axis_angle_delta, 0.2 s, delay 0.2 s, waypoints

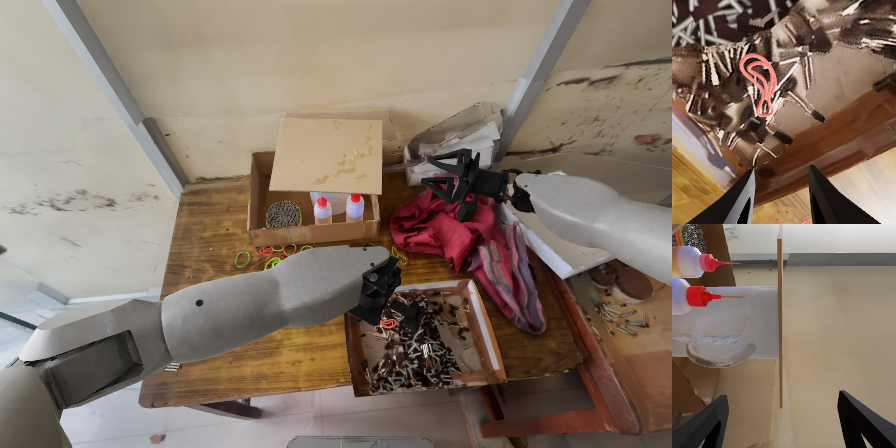R 668 -135 232, 29 96 0, 0 0 100, 69. L 404 4 77, 0 1 -100, -88 47 1, 33. Base. Head 0 57. Camera 161 60 783, 55 2 -83, 1 -100 -2

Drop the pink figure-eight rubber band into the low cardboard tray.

right position: 0.0 0.0 0.0; rotation: -0.48 0.54 -0.69 0.9; gripper: 7.0
left position: 1.0 4.9 0.1; rotation: -0.02 0.00 -1.00 15.3; gripper: 3.3
base: 0.0 0.0 0.0
